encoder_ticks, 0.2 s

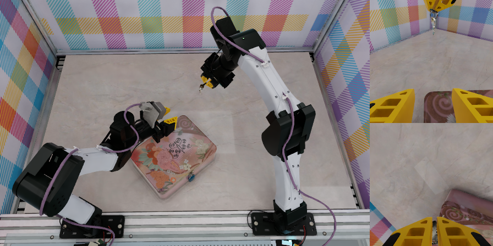R joints 25 122 132 -79 -15 67, 415 -72 214, 20 37 -91, -60 -69 -41, 4. L joints -28 87 28 50 24 3, 323 51 153, 59 -79 -16, -80 -60 3, 37. Camera -155 4 943, 49 0 -87, -1 -100 -1
2335,3438,3550,1144,1879,2806,4,1726,3044,2363,2615,2324,2078,37

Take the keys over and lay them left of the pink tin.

2351,3442,3591,1115,1851,2880,0,1698,3067,2416,2624,2267,2070,32
